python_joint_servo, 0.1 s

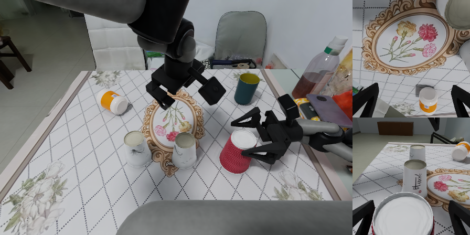R joints -47 81 -80 -112 52 -40 -56, 334 -99 102, -6 99 -13, 100 6 1, 89. L joints -118 45 -100 -119 15 25 -57, 416 67 173, 27 8 -96, -78 60 -17, 89. Torso joints 429. Base. Camera 62 61 452, 70 1 -72, 1 -100 0
right.servo_j([-0.823, 1.414, -1.404, -1.956, 0.907, -0.704, -0.985])
right.gripper.move(0.089)
left.servo_j([-2.051, 0.778, -1.746, -2.078, 0.258, 0.428, -0.989])
left.gripper.move(0.089)
torso.move(0.429)
base.move(0.000, 0.000, 0.000)

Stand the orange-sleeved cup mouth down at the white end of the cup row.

right.servo_j([-0.880, 1.467, -1.408, -2.016, 0.949, -0.667, -1.011])
right.gripper.move(0.090)
left.servo_j([-2.034, 0.806, -1.763, -2.015, 0.218, 0.356, -1.018])
left.gripper.move(0.090)
